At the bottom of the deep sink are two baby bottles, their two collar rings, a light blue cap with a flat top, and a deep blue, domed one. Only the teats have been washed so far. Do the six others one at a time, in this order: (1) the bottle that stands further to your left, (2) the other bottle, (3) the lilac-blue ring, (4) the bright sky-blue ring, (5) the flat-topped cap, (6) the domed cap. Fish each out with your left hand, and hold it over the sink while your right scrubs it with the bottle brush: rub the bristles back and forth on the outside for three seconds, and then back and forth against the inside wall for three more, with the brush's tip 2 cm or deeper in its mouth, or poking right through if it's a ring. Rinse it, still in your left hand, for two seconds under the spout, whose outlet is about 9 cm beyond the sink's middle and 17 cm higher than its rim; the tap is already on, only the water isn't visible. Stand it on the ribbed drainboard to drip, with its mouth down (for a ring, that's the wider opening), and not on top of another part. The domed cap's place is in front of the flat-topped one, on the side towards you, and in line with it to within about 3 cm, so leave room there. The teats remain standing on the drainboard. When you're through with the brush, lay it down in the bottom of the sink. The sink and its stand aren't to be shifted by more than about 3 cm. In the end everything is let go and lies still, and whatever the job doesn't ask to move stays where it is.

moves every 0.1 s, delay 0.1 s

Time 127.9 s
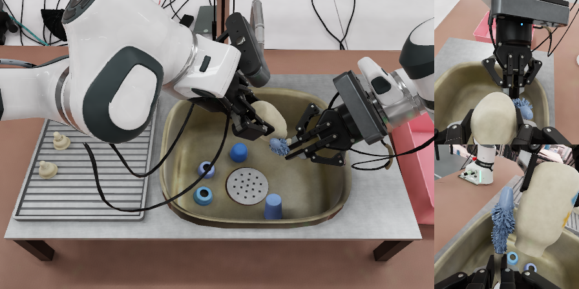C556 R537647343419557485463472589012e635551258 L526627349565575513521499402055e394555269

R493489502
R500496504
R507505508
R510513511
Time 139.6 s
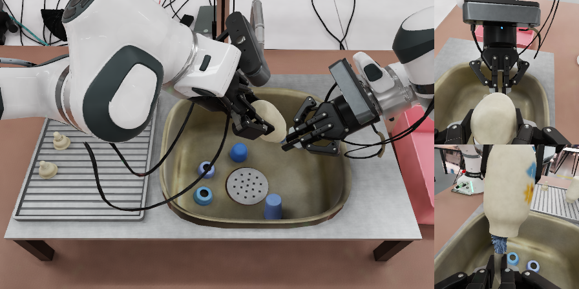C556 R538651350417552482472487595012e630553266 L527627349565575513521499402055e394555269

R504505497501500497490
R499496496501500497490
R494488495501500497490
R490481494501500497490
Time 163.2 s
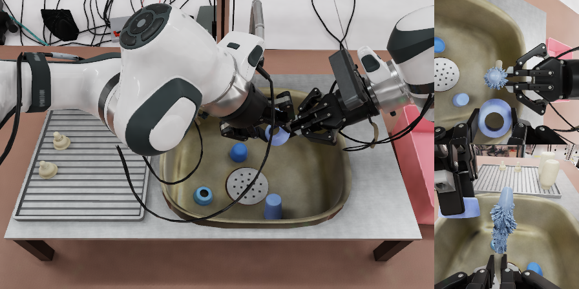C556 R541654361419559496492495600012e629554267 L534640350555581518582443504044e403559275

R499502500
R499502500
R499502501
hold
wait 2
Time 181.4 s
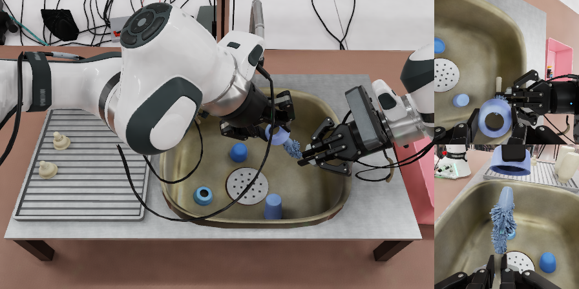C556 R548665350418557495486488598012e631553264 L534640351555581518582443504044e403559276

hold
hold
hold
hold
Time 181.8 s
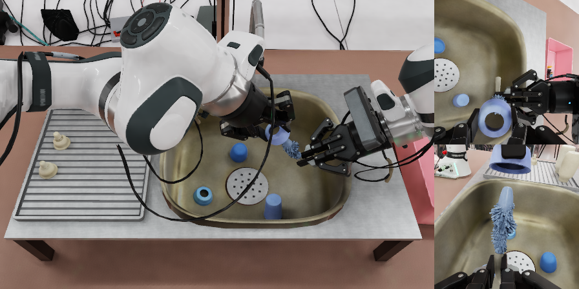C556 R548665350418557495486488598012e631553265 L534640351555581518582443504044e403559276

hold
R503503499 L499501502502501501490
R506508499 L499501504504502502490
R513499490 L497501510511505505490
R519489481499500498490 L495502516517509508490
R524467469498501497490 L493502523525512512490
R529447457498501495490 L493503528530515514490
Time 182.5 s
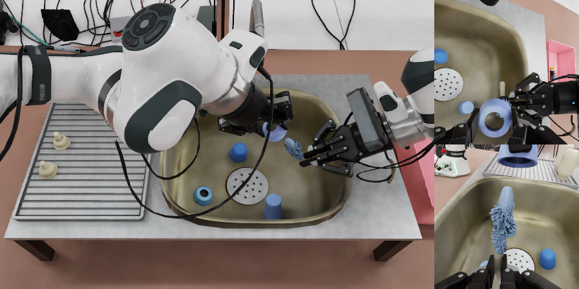C556 R550666350419558495486488598012e632553263 L532640354552582524585448494044e403559276

R541433462496505488490 L493507534533517514490
R552429470495509481490 L494512539534519514490
R555443485495512478490 L493520546534521514490
R553459498495514477490 L493525551533522514490
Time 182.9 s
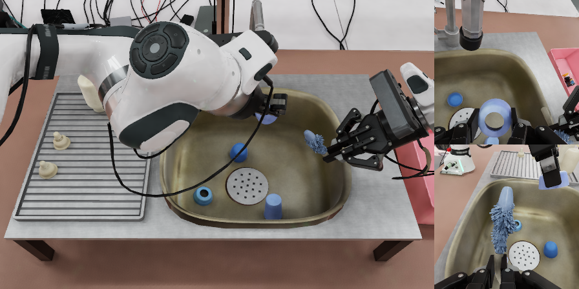C556 R560650345426568496488494599012e640551247 L529640366546578544588468465044e405561277

R541480502496511481490 L494527549529521512490
R530493505496508485490 L496527546525519510490
R517499503496505490490 L501520535518515507490
R510501501497503494490 L505514525513511505490
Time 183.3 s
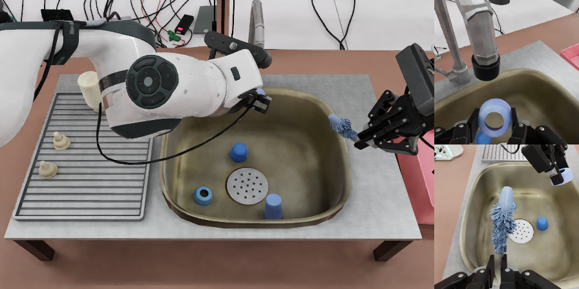C556 R571641345438579501498498600012e643552236 L524647381547568556582492443044e409564282

R507501499498502496490 L509507512508508503490
R506501499498502496490 L510503504506506502490
R506501499498502496490 L509501499504505502490
R506501499498501496490 L508501498503504502490
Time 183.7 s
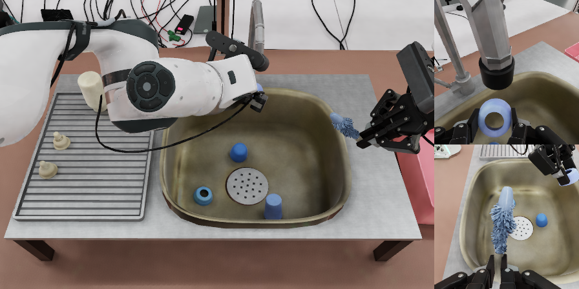C556 R572641346440580501499499600012e643552236 L525650386548565558579497438044e412567284

R504500499499501497490 L506502498503504501490
R502499499 L505503499502503502490
L505503499502503501490
L504502500
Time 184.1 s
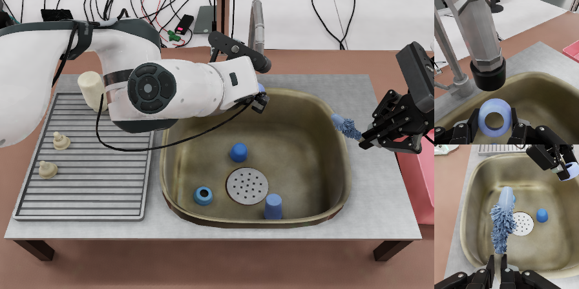C556 R574642346442582500500500600012e643552236 L526649386549565559577499437044e412567284

L503501500
hold
hold
hold
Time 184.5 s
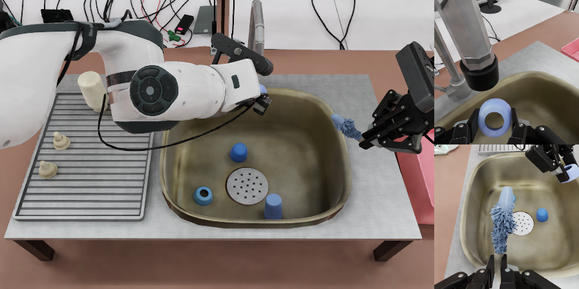C556 R574642346442582500500500600012e643552235 L527650386549564558576500435044e413568285

hold
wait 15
L493501496499500501490
L487502493498500502490
L470504483496500506490
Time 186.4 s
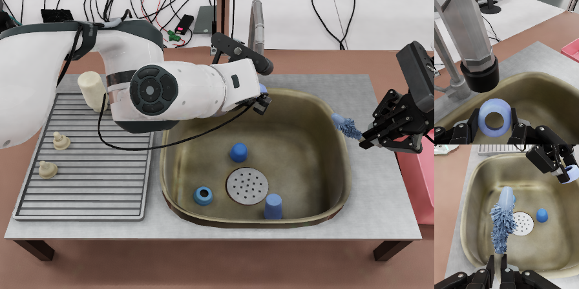C556 R574641345442582500500500600012e643552235 L527650386549564558576500435044e412568285

L453505473494500508490
L433506462491499512490
L418507453489499514490
L408507450488500516490
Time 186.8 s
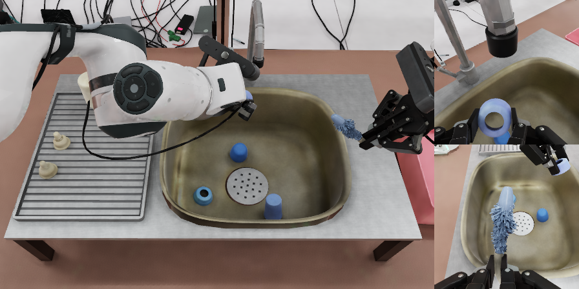C556 R574641345442582500500500600012e643552235 L516652382545570556576503435044e406563281

L402508449487501516490
L399509456485502516490
L398510462484503516490
L399510473483505515490
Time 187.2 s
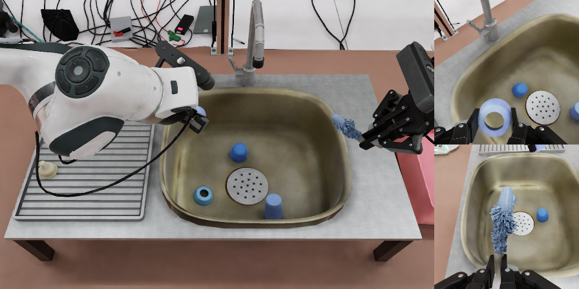C556 R574641345442582500500500600012e643552235 L489654372533583545574507433044e392555270

L402509480482505514490
L405508489481506512490
L407507495480506511490
L415508498480506510490
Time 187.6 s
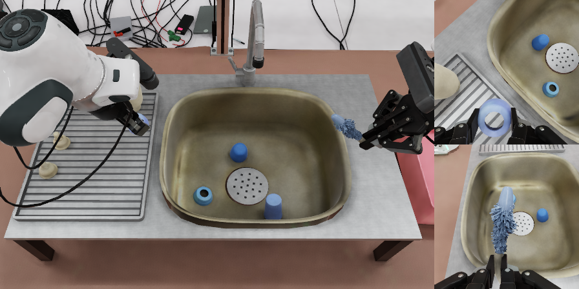C556 R574641345442582500500500600012e643552235 L454658369518595526569506428044e382551261

L422508500480506509490
L450516500485505506490
L474525500490503502490
L496531499494502500490
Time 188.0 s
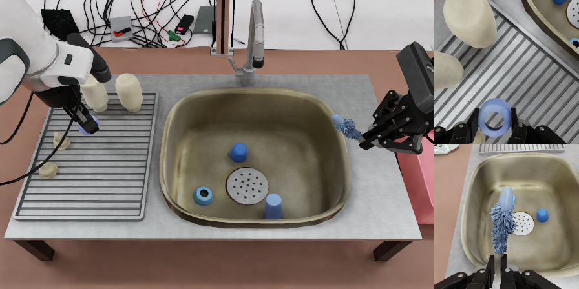C556 R574641345442582500500500600012e643552235 L431661370509599512565503424044e379551262

L505534497495502499490
L508529498497501498490
L508524498498501498490
L507518498
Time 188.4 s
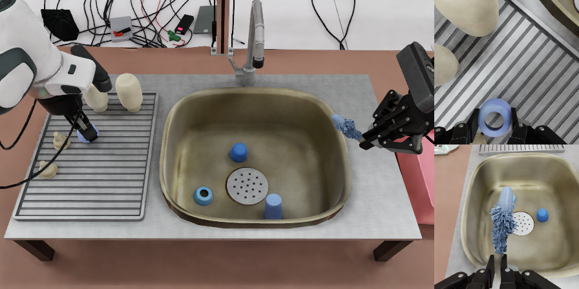C556 R574641345442582500500500600012e643552235 L431668370508599509565501424044e381552266

L507514497
L507509497
L507506497499500497490
L507504497499500497490
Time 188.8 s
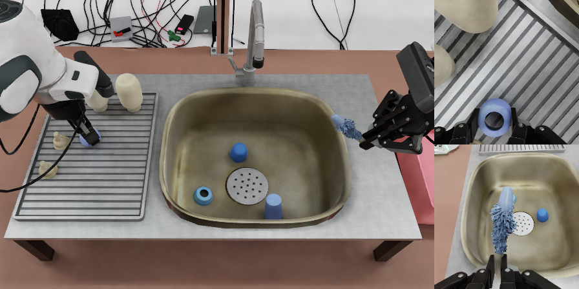C556 R574641345442582500500500600012e643552235 L431672370508599508564501424044e382552267

L507504497499500497490
L507504497498500497490
L507504497498500497490
L506504497
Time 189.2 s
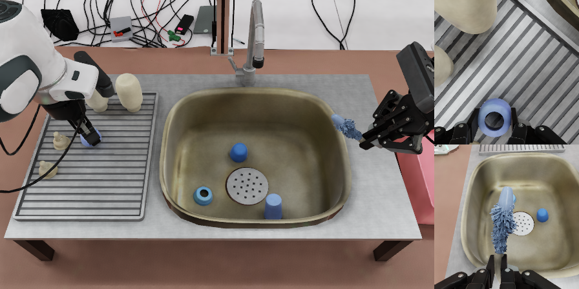C556 R574641345442582500500500600012e643552235 L431672370509599508565500424044e382552267

L503503499
L501502500
hold
hold
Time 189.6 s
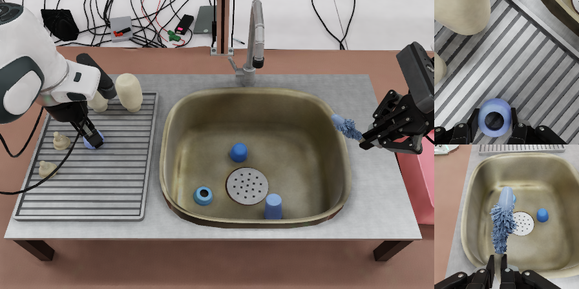C556 R574641345442582500500500600012e643552235 L433673369510599507564498424044e382553268

hold
hold
hold
hold
L500499500500500500531
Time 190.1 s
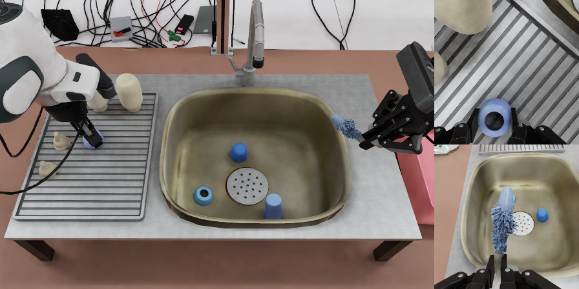C556 R574641345442582500500500600012e643552235 L432673370511599507565498424044e382553268

L500499500500500500531
L500499500500500500531
L500499500500500500524
L500493500500500500511
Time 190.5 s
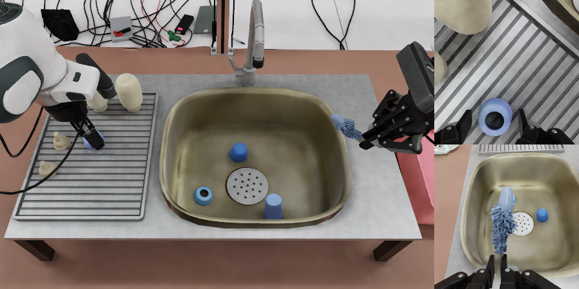C556 R574641345442582500500500600012e643552235 L432673370511599507565498424069e382553268

L500487500
L509473497500500501500
L517462492500500502500
L539464480499500505500
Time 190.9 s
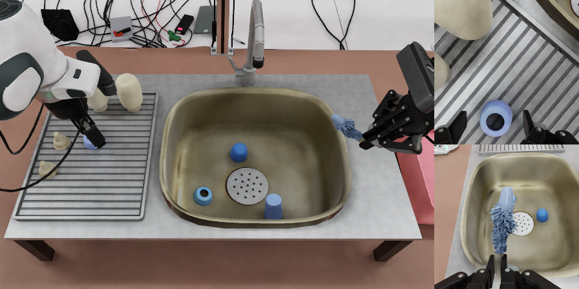C556 R574641345442582500500500600012e643552235 L435669370511599507563499423074e383552267

L558472471499499508500
L571482466499498511500
L577489466498498512500
L577493470498497512500
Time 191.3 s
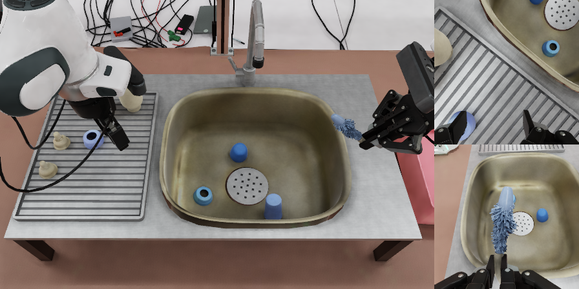C556 R574641345442582500500500600012e643552235 L452662361507600506563500422074e385552265

L575496476499497513500
L575498480499497513500
L577499481499497513500
L575513486498496513500
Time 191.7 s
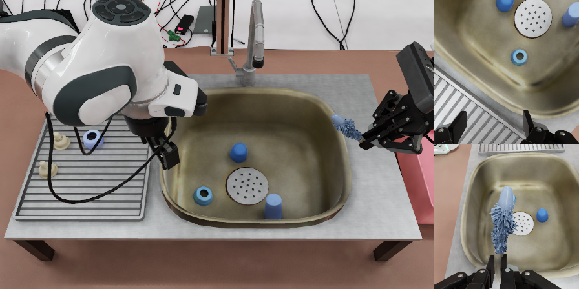C556 R574641345442582500500500600012e643552235 L476659348498600504562504422074e394555270

L573527492498496513500
L553552507497496512500
L534572519496496511500
L513584530496496510500
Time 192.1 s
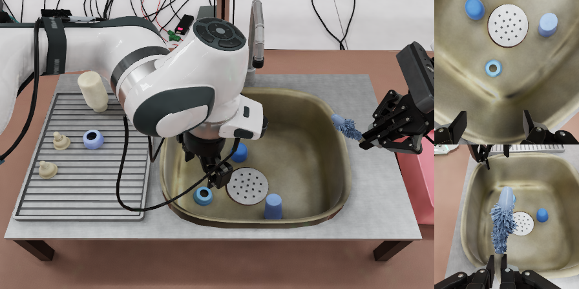C556 R574641345442582500500500600012e643552235 L497667342489599499561506421074e408564280

L499587535496496509500
L494577534498497507500
L493567530500498505500
L494546522502499504500
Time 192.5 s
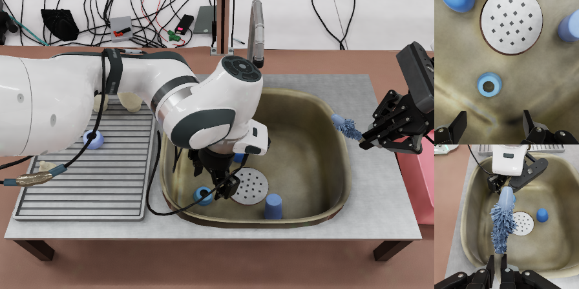C556 R574641345442582500500500600012e643552235 L498696349483598491564504423074e419578293

L495530515503500503500
L496513511504501503500
L496503510504501503500
L496499510504501503500
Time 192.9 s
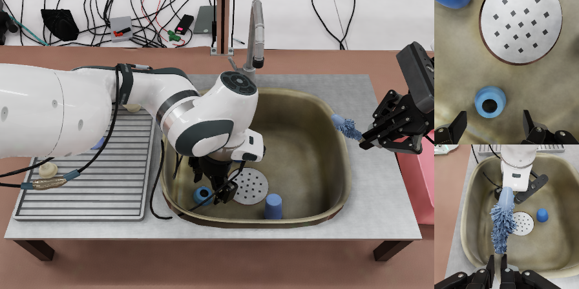C556 R574641345442582500500500600012e643552235 L498704351483598489565503424074e421583297

L496498509504501503500
L495499508504501503500
L494500508504501503500
L495500506503501503500
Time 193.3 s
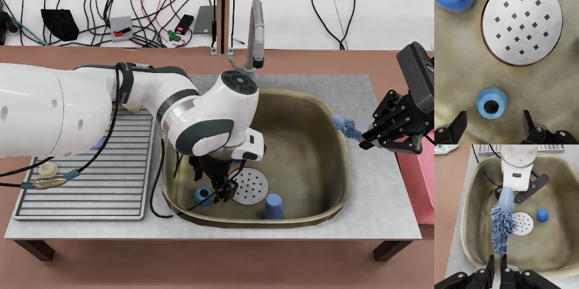C556 R574641345442582500500500600012e643552235 L498704352483598491564504423074e421583297

L497500504502500502500
hold
hold
hold
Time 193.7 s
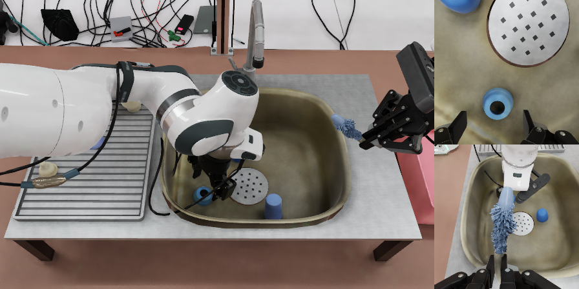C556 R574641345442582500500500600012e643552235 L497704353481598493563506423074e421583297

hold
hold
hold
hold
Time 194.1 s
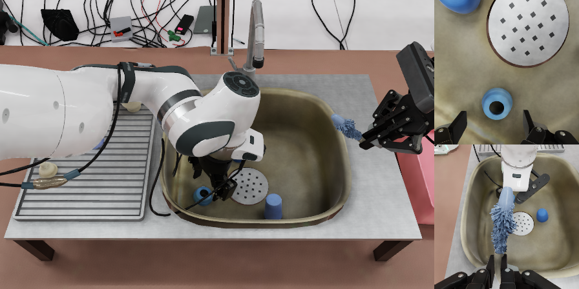C556 R574641345442582500500500600012e643552235 L497704353481598493563507423074e422583297

hold
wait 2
L499506499
L499511499
L497521498
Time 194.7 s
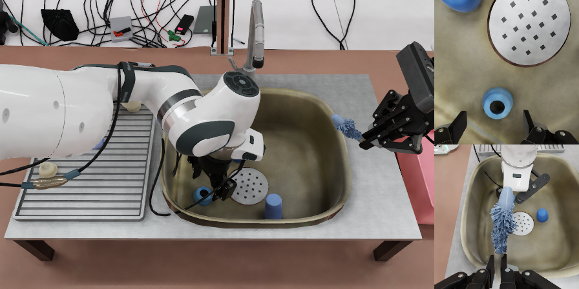C556 R574641345442582500500500600012e643552235 L497704353480598493564507423074e422584297

L496528498
L497528499
L497524499
L498515499
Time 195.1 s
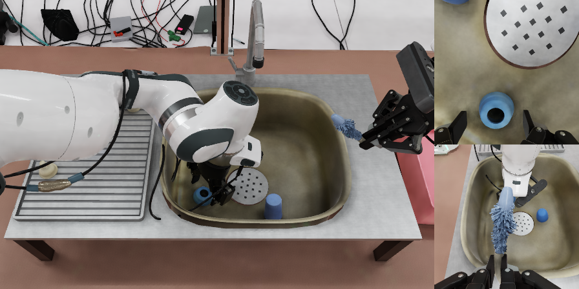C556 R574641345442582500500500600012e643552235 L495711352479598492564507423074e423586298

L499507499
hold
hold
L499500498
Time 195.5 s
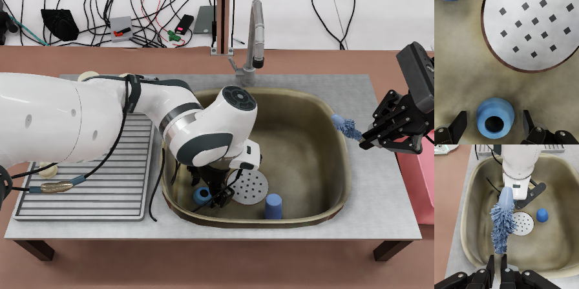C556 R574641345442582500500500600012e643552235 L496713353480598492564507423074e424587299

L497499498
L497497498
L497496499
L498496499
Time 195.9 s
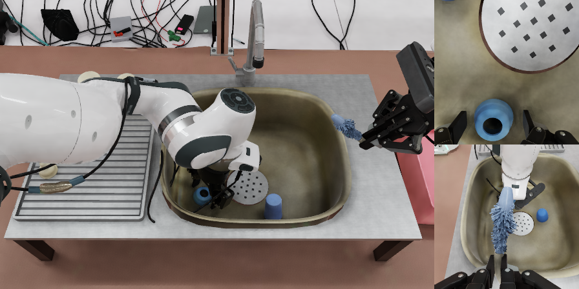C556 R574641345442582500500500600012e643552235 L495714352481598493564507423074e423587299

L499498500
hold
hold
hold
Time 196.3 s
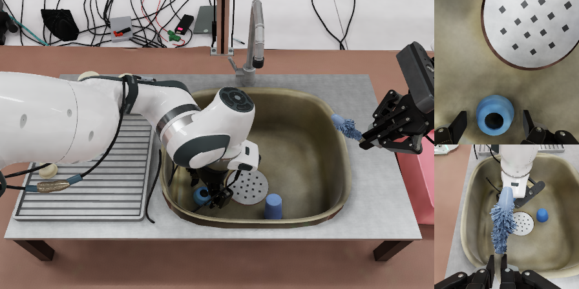C556 R574641345442582500500500600012e643552235 L495713352481598493564507423074e423586298

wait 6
L501501500501500500460
L501501500501500500460
L501501500500500500460
L500501499500500500460
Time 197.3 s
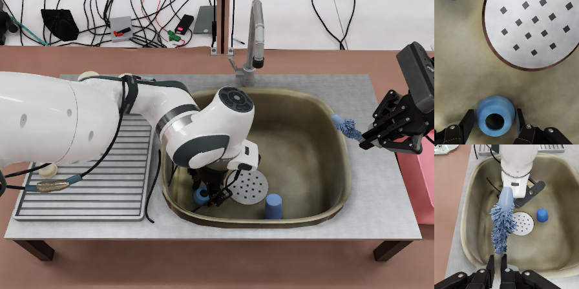C556 R574641345442582500500500600012e643552235 L495713352481598493564507423053e423586299

L501501499500500500460
L501501499500500500460
L502494500500500500460
L503488500
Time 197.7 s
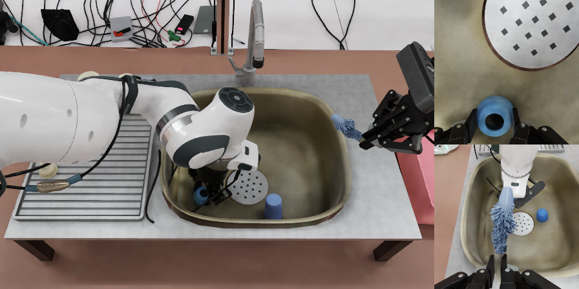C556 R574641345442582500500500600012e643552235 L495713352481598493564507423048e423585298

L511469497500496496490
L519451493500491493490
L531431483500481485490
L538419474499474479490
R495501505500498502490 L539414470498468474490
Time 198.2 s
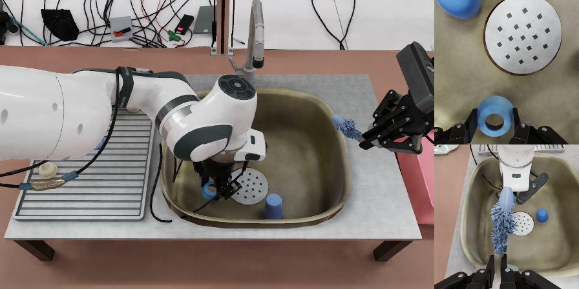C556 R574641345442582500500500600012e643552235 L503702351491599493573502431048e420581296

R491502510500497504490 L536413469497466473490
R477508523500492510490 L532414478497464473490
R465514537499488515490 L531415486496462473490
R451531547499485517490 L531416498495461473490
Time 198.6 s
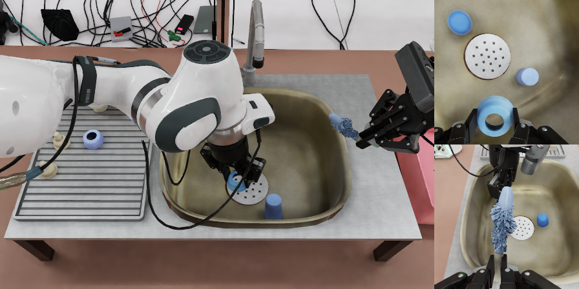C556 R571641347438578499497499600012e642551239 L518676345522597494589478461048e411568287

R442546553499483517490 L532417507494461473490
R436557548499483514490 L529424512494464476490
R433560541499484512490 L526432513494468478490
R439532527499488509490 L519449509495476484490
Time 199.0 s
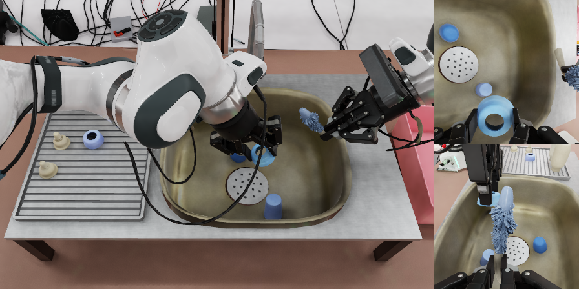C556 R556653358427568490484497599012e634552261 L529652348548588505588452498048e405562279

R446502514500492507490 L514463505495483488490
R459478505500495506490 L508478501496490492490
R471466499501497505490 L504487498497495495490
R484471497500499504490 L502492497498498497490
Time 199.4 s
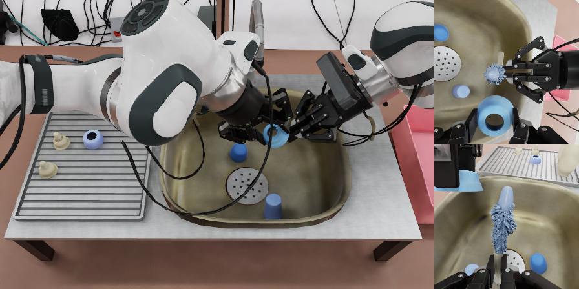C556 R542660363426565484476496597012e625557276 L533642351556582511581443515048e403560277

R493480497499500503490 L501493496498499498490
R497488496498500503490 L501493496
R498492496498500502490 L501493496
R499493496498500502490 L501493496
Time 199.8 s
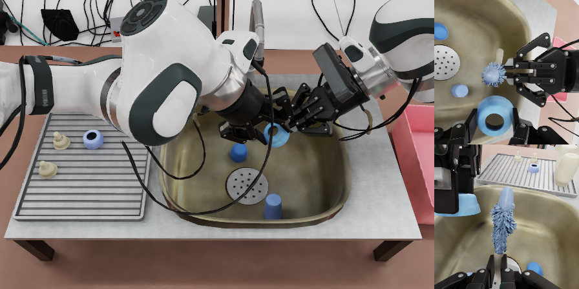C556 R539656364425565485475494597012e625556274 L534641351557582511580442516048e403560277

R499493496498500502490 L500494497
R499493497498500502490 L500496498
R499493498
R500495499 L498501499
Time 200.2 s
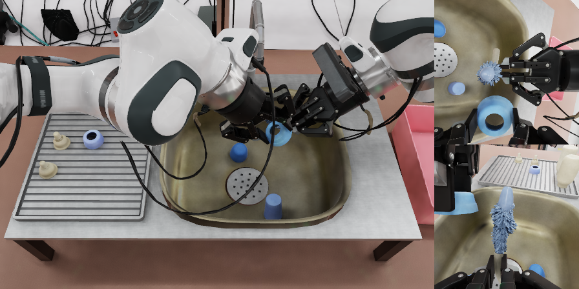C556 R539655363425564484475496597012e625556274 L534639350558581511579441517048e403560276

R501497500 L498502500
L498502500
L498501500
hold
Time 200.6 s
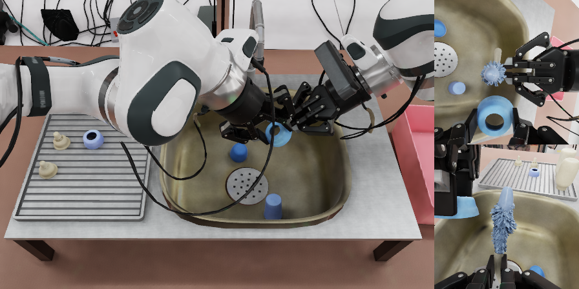C556 R539654363424563484476496597012e626556274 L534640350558581511579441518048e403560276

hold
hold
hold
hold
hold
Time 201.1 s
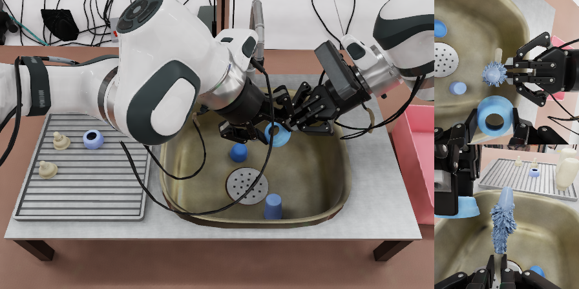C556 R539654363424563483475496597012e626556274 L534640350557581510579442517048e403560276

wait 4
R502499495500498500490
R504499490501496499490
R502496487501496499490
R502494486501497499490
R498488486502497499490
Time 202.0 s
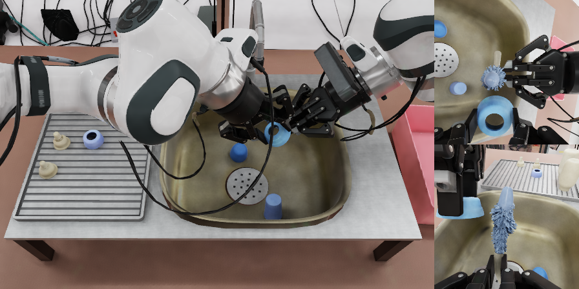C556 R539653361424562482474497597012e626556273 L533640350557581510580442517048e403560276

R494483486502497499490
R493482488
R493484490
R499494493
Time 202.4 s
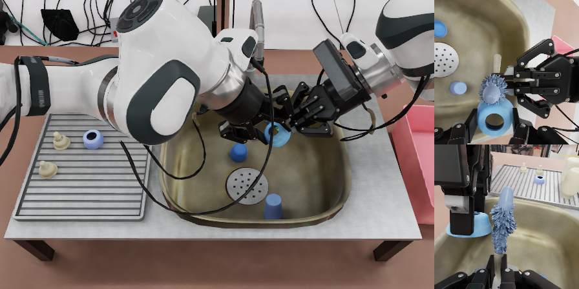C556 R536649358423562482473495596012e627555271 L534640350557581510580442517048e403560276

R504503495500499497490
R511514498500499497490
R515521500500499497490
R517522500500499497490 L500500502
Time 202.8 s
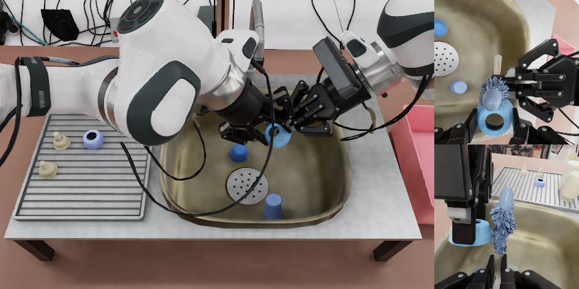C556 R536648357423562482474496596012e628555270 L534640349557581510580442517048e403560276

R517523501501498497490 L500499504
R510515500502497498490 L499499504
R503507500502497498490 L500499504
R495498499502497498490 L500499504
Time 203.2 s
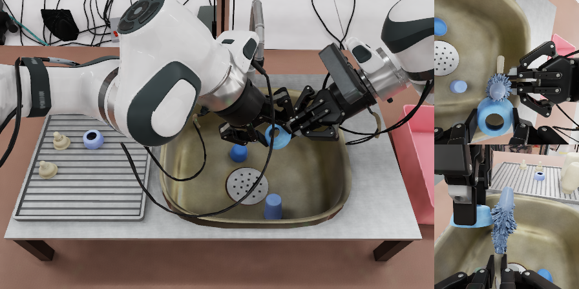C556 R539651357424562482475497597012e628555270 L534640349557581510580442517048e403560276

R489491498502497498490 L500499504
R487488497502497498490 L500499504
R486487495502497498490 L500500503
R492494494501497498490 L501501502
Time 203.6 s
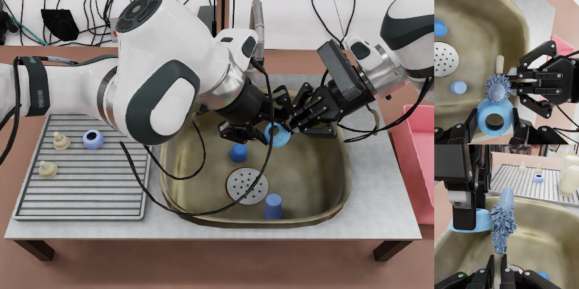C556 R537649358423562483475496597012e628555270 L533639350557581510579442517048e403559276

R499501495501497498490 L501502501
R506511496501497497490 L501502501
R511518497501497497490 L501502501
R514521497501497497490 L501502501
R516524497501497497490
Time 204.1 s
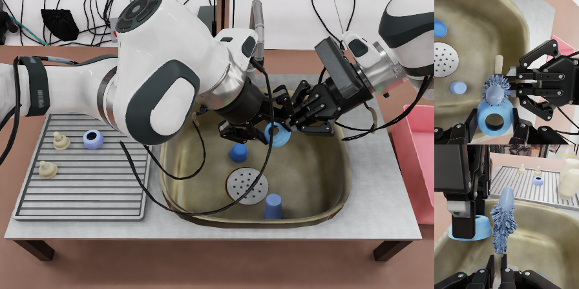C556 R537648358423562483475496597012e628555270 L533640350557581510579442517048e403560276

R511518497501497498490
R504510497501496498490
R495499496502496499490
R489492495502496499490
